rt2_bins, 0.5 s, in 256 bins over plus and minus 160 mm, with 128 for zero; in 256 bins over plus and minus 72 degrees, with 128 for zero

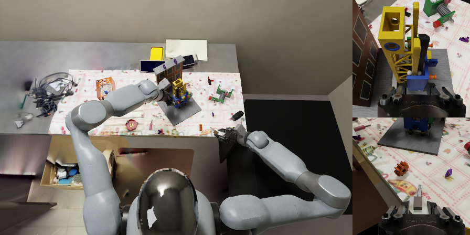R 461 -265 16, 46 48 -75, 72 -70 0, 38. L 637 -20 85, 27 -43 -86, -85 -52 0, 38. Camera -1 -19 1221, 43 -1 -90, -2 -100 0

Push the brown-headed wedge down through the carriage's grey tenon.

0 128 127 129 128 128 128 255 128 128 128 128 128 128 255
